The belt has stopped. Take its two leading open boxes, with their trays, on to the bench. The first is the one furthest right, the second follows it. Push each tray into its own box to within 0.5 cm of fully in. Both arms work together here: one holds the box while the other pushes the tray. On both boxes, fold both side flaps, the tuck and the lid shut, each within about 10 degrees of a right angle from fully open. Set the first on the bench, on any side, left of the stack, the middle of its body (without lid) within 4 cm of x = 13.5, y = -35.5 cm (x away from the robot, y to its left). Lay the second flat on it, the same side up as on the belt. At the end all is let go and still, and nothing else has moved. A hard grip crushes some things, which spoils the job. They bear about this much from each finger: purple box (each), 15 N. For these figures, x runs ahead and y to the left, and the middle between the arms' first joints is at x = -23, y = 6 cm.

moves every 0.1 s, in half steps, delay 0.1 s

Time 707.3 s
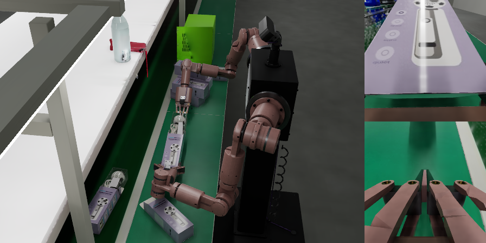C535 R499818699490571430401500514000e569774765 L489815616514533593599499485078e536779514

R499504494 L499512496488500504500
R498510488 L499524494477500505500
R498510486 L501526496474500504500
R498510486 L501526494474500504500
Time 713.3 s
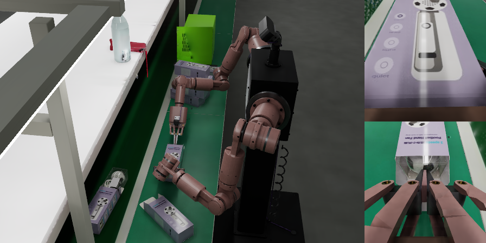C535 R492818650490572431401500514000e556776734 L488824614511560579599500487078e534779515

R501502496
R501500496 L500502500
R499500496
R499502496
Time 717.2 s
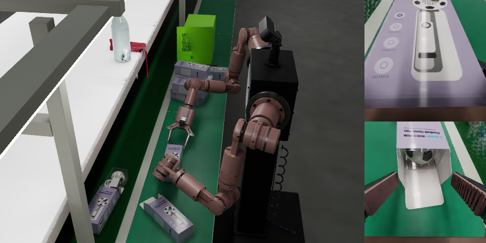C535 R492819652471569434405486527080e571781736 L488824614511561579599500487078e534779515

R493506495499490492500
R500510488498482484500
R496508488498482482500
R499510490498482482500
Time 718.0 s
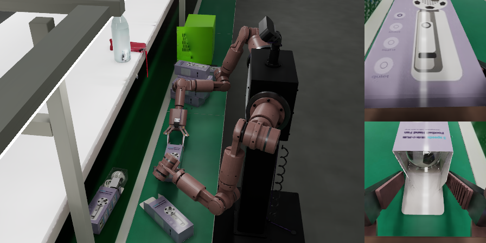C535 R492820649491570429401499512063e557776734 L488824614511561579599500487078e534779515

R500496500500500500476
R500498498500500500485
R499498496500500500482
R499498496500500500490
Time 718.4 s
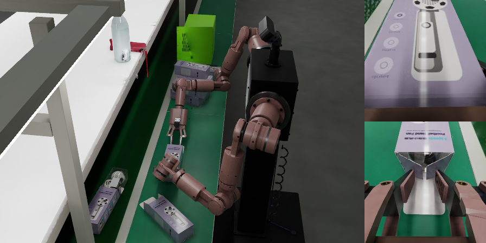C535 R492820649491570429401499512033e557776734 L488824614511561579599500487078e534779515

R499500494500500500494
R499500492
R499500490
R499500490
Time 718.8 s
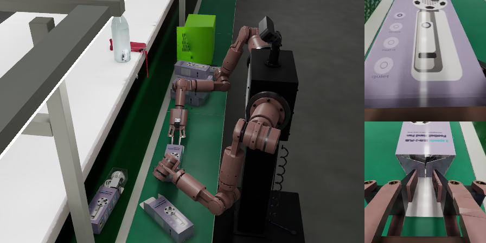C535 R493820648491570429401499512025e557776733 L488824614511561579599500487078e534779515

R499498494
hold
R502498512
R503498524
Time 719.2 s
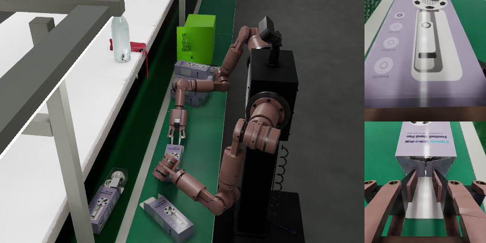C535 R492820647491570429401500512025e557776733 L488824614510561579599500487078e534779515

R503498520
R502490518496502501500 L500498502
R502482518492500501500 L500496502504500499500
R503482520492500501500 L500492500506500499500
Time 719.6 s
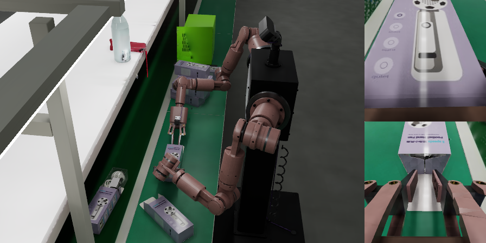C535 R493817651490568427401500513025e558777736 L488824614511560579599500486078e534779515

R500482518492502501500 L500492500506500499500
R502482518492500501500 L500492500506500499500
R502488514 L498496500
R502488514498500500500 L498494502504500499500
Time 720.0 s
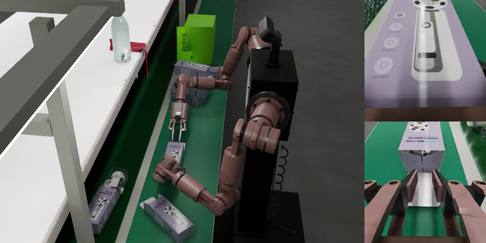C535 R493813654490563423401499513025e560777740 L489822615512557581599500485078e534779515

R502482518496500501500 L500490502508500499500
R501482520494500501500 L500490500508498497500
R501484520494500501500 L500492500506498497500
R503484520496500501500 L500490502508500499500
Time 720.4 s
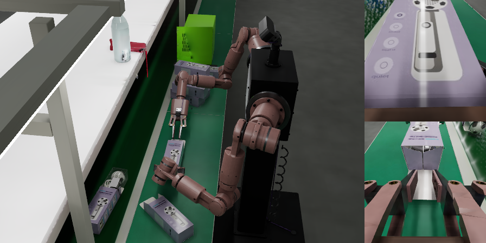C535 R493810658490560421401499512025e561778742 L489820615512553584599500486078e535779514

R503482520496500501500 L500490502508500499500
R500488514 L498494500
R500488514496502501500 L500492502506500499500
R502484516494500501500 L500490502508500499500
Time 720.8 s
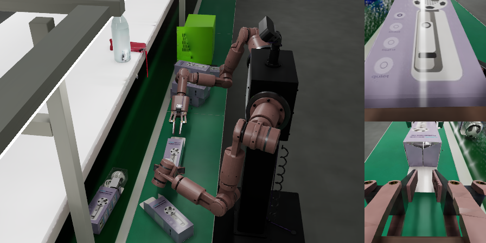C535 R494806662489558419401499513025e562778745 L489819615513548587599500485078e535779514

R502486516494500501500 L500490502506500497500
R500488514494500501500 L500490502506500499500
R502490512 L498492500506498499500
R501488510496500501500 L500494500506498497500
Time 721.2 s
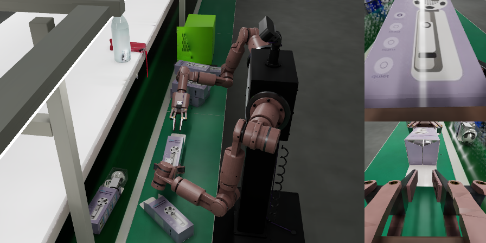C535 R494803665489554417401499512025e563778747 L489817616513544589599500486078e536779514

R501490510 L500494502506500499500
R501492510496500501500 L500494502
R499494506 L500496500502500500500
R501490510492502499500 L500488502510500499500
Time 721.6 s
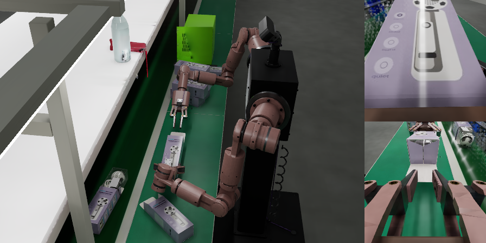C535 R494801667489552415401499512025e564778749 L489816616513541590599501486078e536779513

R502480516484500500500 L499478504516500496500
R502488514488500502500 L499484504512500496500
R501498504 L498492502
R500500498
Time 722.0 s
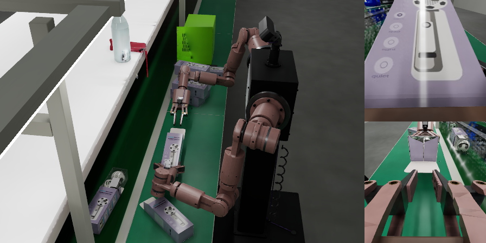C535 R495798669489545411401500512025e566779750 L489813616513533593599500486078e536779513

R499500496502500500500 L500496500502500500500
R499500494
R499500496 L500498500
R499500496502500500500 L500498502502500500500
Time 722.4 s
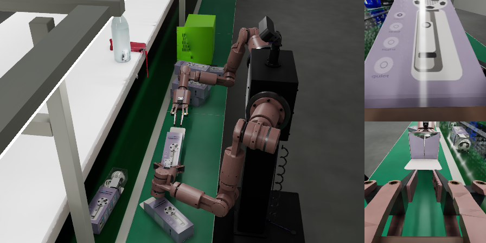C535 R495798669489546412401499512025e566779750 L489813616513533594599500486078e536779513

R499500494 L500496502
R499498496 L500498500502498498500
hold
hold
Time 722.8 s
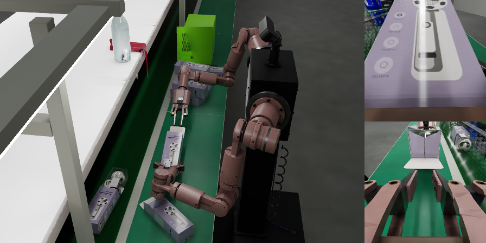C535 R495798668489546412401499512025e565779749 L488812616513531594599500486078e537779514

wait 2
R501502494500502498500
R505502489
R502496488
R498490488
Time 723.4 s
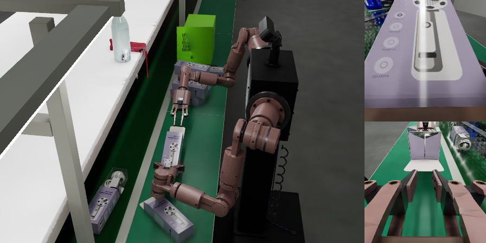C535 R495798666488546412401500513025e565779748 L488812616513531594599500486078e537779514

R498486488
R499486490
R499488490
R499492490
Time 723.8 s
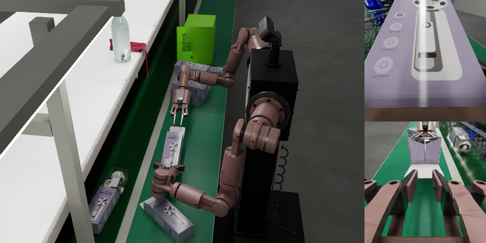C535 R495796664488546412401500513025e564779747 L488812616513531594599500486078e537779514

R499494490
R501496492
R499496494
R499496496
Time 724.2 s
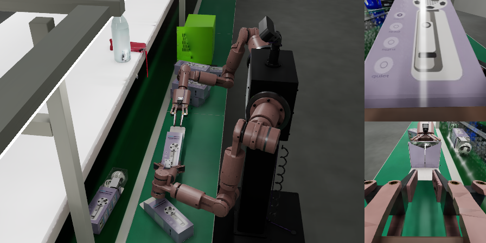C535 R495794662489546412401500513025e564778746 L489812616513531594599500486078e537779514

R499498494
R499500494
R499500496
R499500496
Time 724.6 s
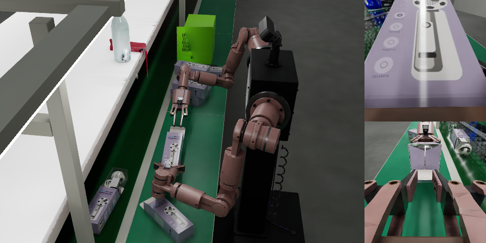C535 R495794661489546412401500513025e563778746 L489812616513531594599500486078e537779514

R499500494
R499500496
R499500496
R499500496
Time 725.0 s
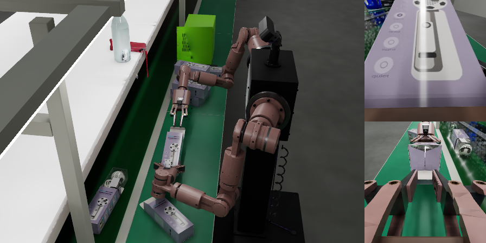C535 R495794660489546412401500513025e563778745 L489812616513531594599500486078e537779514

R499500496
R499500496
R499500494
R499500494
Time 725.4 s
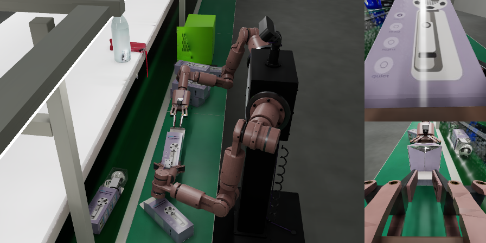C535 R495794659489546412401500513025e563778745 L489812616513531594599500486078e537779514

hold
hold
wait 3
R503506510
R505512520
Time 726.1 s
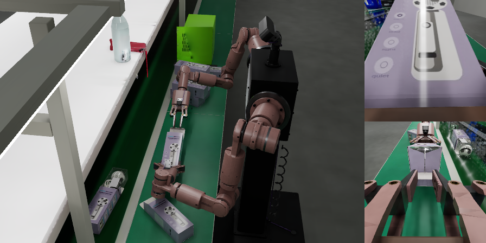C535 R495794659489546412401500513025e563778744 L489812616513531594599500486078e537779514

R503512522500502500500
R502516518
R502524514
R502526512
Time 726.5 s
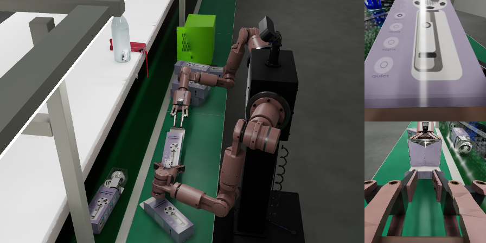C535 R495798663488546412401500513025e566779746 L489812616513531594599500486078e537779514

R502526512
R502524512
R501514506
R500508498
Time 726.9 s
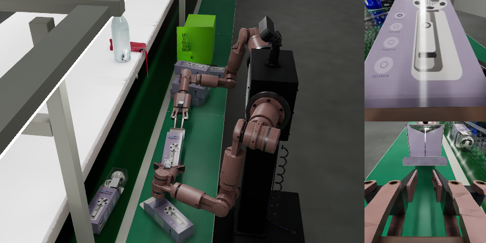C535 R496802665488546412401500514025e567780746 L489812616513531594599500486078e537779514

R499508492
R498506484
R497504476
R497502478
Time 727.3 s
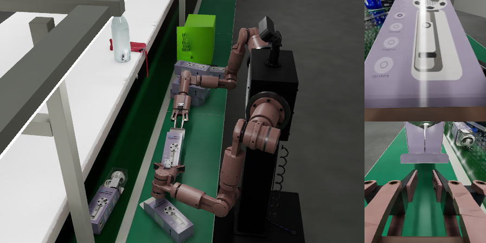C535 R495804663488546412401500514025e567780745 L489812616513531594599500486078e537779514

R498490482
R498478484
R498476486
R498476486
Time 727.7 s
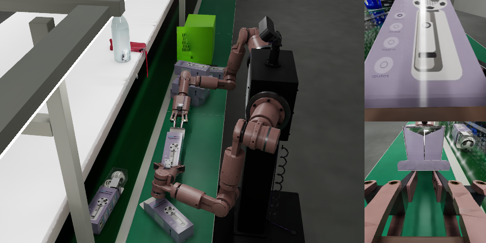C535 R494802659487546412401500514025e566780743 L489812616513531594599500486078e537779514

R498478486
R498484482
R497488476
R496488474
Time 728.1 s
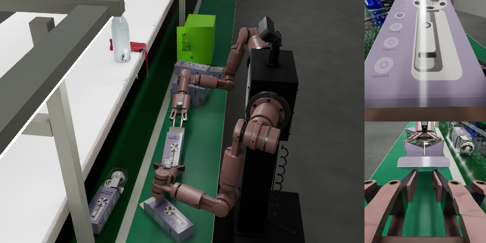C535 R494798655488546412401500514025e564779741 L489812616513531594599500486078e537779514

R497486476
R498490484
R496498484
R497502476
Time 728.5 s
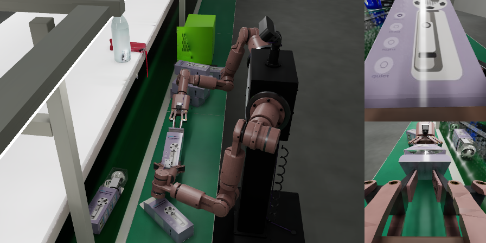C535 R494796651488546412401500514025e563779739 L489812616513531594599500486078e537779514

R496502472
R498502482
R499502490
R499502492
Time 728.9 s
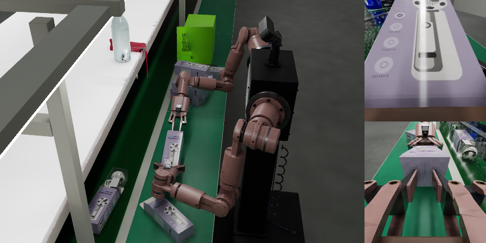C535 R493796646488546412401500514025e562779736 L489812616513531594599500486078e537779514

R499502490
R499502490
R499502496
hold
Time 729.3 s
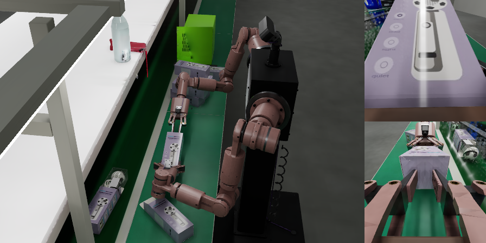C535 R493797645488546412401500514025e562779735 L489812616513531594599500486078e537779514

R501492508
R502484518
R503484522
R502490516
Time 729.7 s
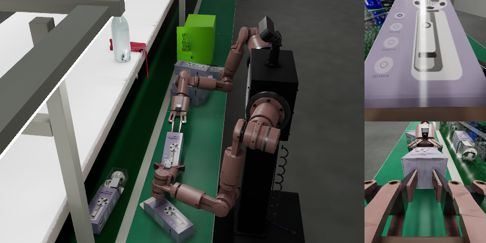C535 R493794647488546412401500514025e561778736 L489812616513531594599500486078e537779514

R501502504510500503509 L500512498490502501500
R499512496523502503509 L499524496478502503500
R499508494518502501506 L500518498484500504500
R499506494518500501511 L499520496484500504500
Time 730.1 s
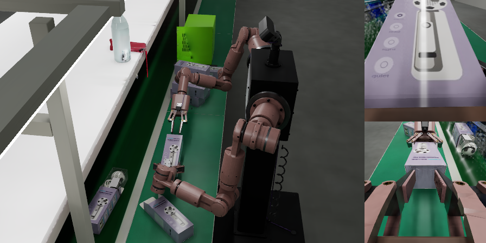C535 R493795648486554417401498515032e559777737 L488815616513539591599500486078e536779514

R499510494525502503510 L499526494478500503500
R499506494519502503506 L500520498482502502500
R499506492519500503511 L500520498482502502500
R499512492523500503511 L499526496478500503500
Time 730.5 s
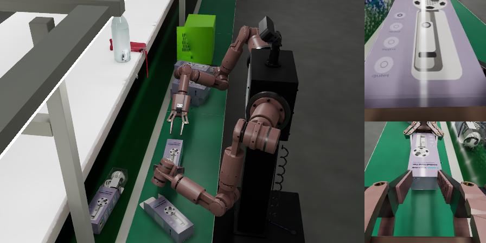C535 R493798647485567427401494516044e554775734 L488820615512552585599499486078e535779514

R499506492516500502507 L499518496484500504500
R499506492520502501511 L500510500
R501512492529502502510 L502510500
R501510490531500504516 L502506500500500498514
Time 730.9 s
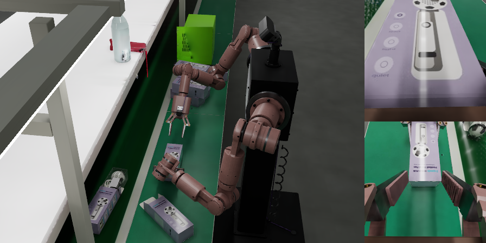C535 R493800645483578440402491516058e549771729 L487823614511560579599501486078e533779514

R501512490531502504511
R498510488529502504516
R500510488529500504511
R501504492516500502507 L497490494
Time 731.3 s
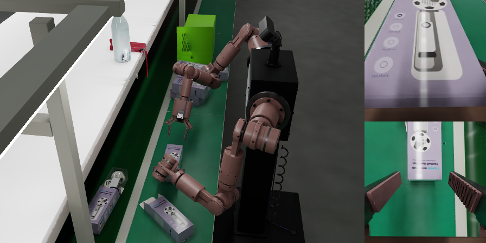C535 R493804644480590461402485514077e542765720 L488824614511560579599500486080e533779514

R499498494 L499478490
L498476488
L498476488
L497476490
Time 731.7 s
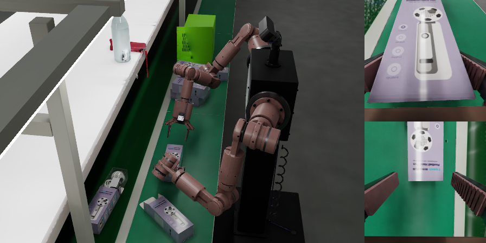C535 R494804643480591465402484513080e541762717 L488820613512560579599500485080e533778513

L497476490
R498502488 L499478490
R497506478 L497480490
R499504476 L497482490
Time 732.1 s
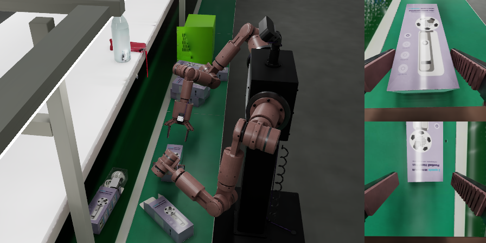C535 R493805641481592465402484514080e541762715 L488814610512560579599499486080e532777511

R499504478 L499484492
R497504480 L499486492
R498504482 L497486494
R500504486 L497490496
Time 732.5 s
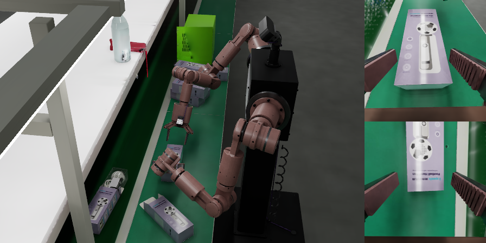C535 R493806637481592465402485514080e541761712 L488811609512560579599499486080e531777510

R500502486 L499490496
R498502486 L499490494
R498502488 L499492494
R498502488 L499492496
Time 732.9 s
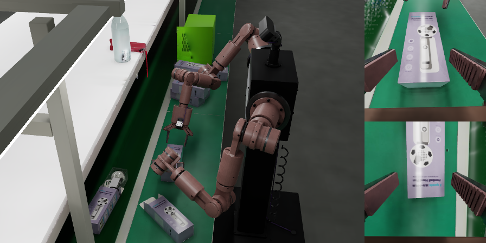C535 R493806634481592465402485514080e541760710 L487809608512560579599500486080e530776509

R499502490 L497492496
R499502492 L497494496
R499502492 L500494498
R499502492 L500494498
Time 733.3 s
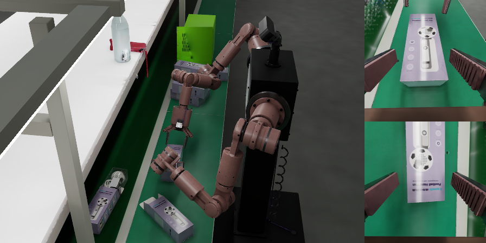C535 R492807632481592465402485514080e541759709 L487807607512560579599500486080e530776509

R501502492 L500496498
R501502494 L500496498
R499500494 L500496498
R499500496 L500496498
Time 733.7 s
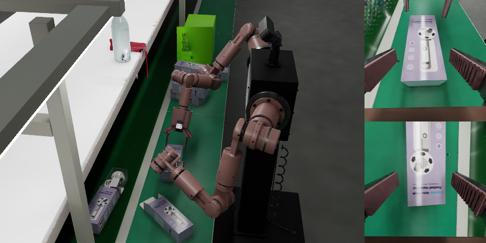C535 R492807630481592465402485514080e541759708 L487806607512560579599500486080e530776508

R499502496 L500496498
R499502496 L498496498
R499500496
R499500494 L500498498
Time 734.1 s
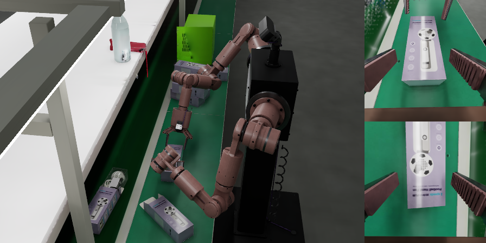C535 R492807630481592465402485514080e541758707 L487806606512560579599500486080e529775508

R499502494 L500496498
R499502496 L500496498
R499502496 L500496498
R499500496 L500498498
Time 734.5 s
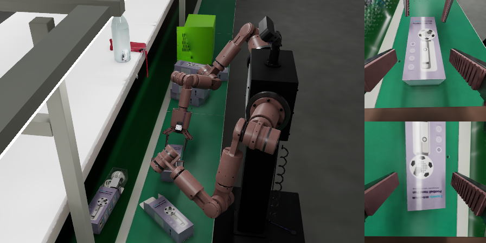C535 R492808629481592465402485514080e541758706 L487805606512560579599500486080e529775508

R499500496 L500498498
hold
hold
hold
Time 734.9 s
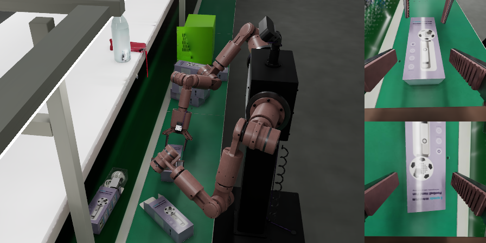C535 R492808628481592465402485514080e541758705 L487805606512560579599500486080e529775508

hold
R499510494 L490500497498492498500
R496522488500498500500 L479500493494484499500
R496524486 L477502493494484499500
R498522488500498500500 L479502493494484497500
R495512495 L479502493494484497500
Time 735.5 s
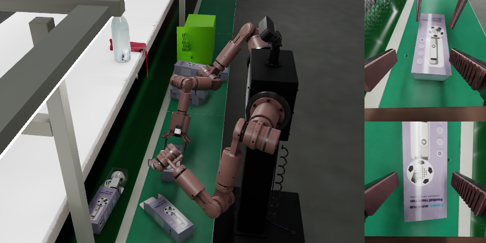C535 R490811625481591465402484513080e542757704 L482804604503563578600498497080e530776508

R490504499 L477502493494484497500
R490502501 L477500493494482497500
R490502501 L477500493494482497500
R494512497 L475502493494482497500
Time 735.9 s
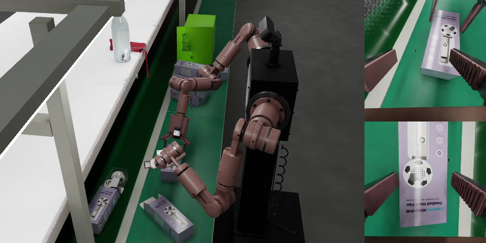C535 R489813625481592465402485512080e542757704 L476805601494568573599495513080e530776510

R499522490 L475502493494482497500
R501514494 L485500496496490499500
R502512498499498490500 L485500496496490499500
R501518496498498482500 L479500493494482497500
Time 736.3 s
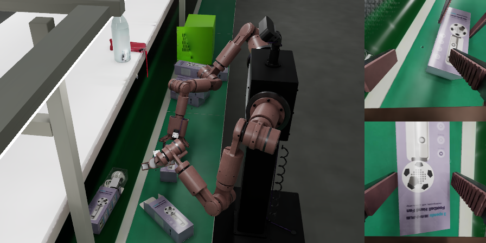C535 R489817624484592464401488511080e541755702 L471806600487571569597494525080e530777513

R501518496499502480500 L477500493494482497500
R503514495497502480500 L477500495494484497500
R502506498499500490495 L477500493494482497500
R500502500500500498495 L477500493494482499500
